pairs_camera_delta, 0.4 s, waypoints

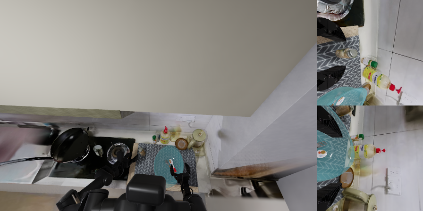R 164 487 1188, -13 -55 82, 99 -6 12, 105. L -220 450 1283, 47 -21 86, 88 12 -45, 64. Camera 1411, 3 -65 -76

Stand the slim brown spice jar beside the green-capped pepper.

L: position x=+44 y=-19 z=+78 rotation rx=-4.4 ry=-2.0 rz=+0.5 grip=+1
